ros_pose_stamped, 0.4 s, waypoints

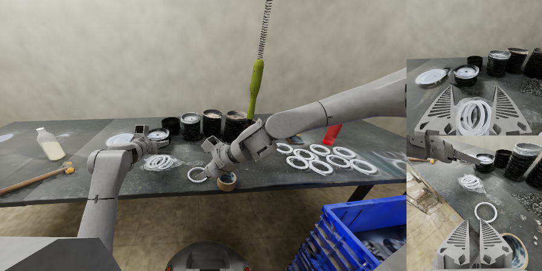R 242 37 95, 42 45 -79, 73 -68 0, 29. L 436 278 144, 91 0 -42, 0 -100 -1, 119. Base. Camera -232 24 567, 87 0 -50, 0 -100 -1
right_pose: {position: {x: 0.2419, y: 0.0370, z: 0.0948}, orientation: {x: -0.867, y: -0.378, z: -0.299, w: 0.130}}
right_gripper: {position: 0.0288}
left_pose: {position: {x: 0.4358, y: 0.2781, z: 0.1443}, orientation: {x: -0.843, y: 0.002, z: -0.538, w: 0.004}}
left_gripper: {position: 0.1186}
base: {forward: 0.0000, left: 0.0000, turn_left: 0.000}

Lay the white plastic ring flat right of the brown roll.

right_pose: {position: {x: 0.2416, y: 0.0370, z: 0.0942}, orientation: {x: -0.867, y: -0.381, z: -0.293, w: 0.134}}
right_gripper: {position: 0.0294}
left_pose: {position: {x: 0.4366, y: 0.2785, z: 0.1450}, orientation: {x: -0.843, y: 0.002, z: -0.538, w: 0.004}}
base: {forward: 0.0192, left: 0.0062, turn_left: 0.000}
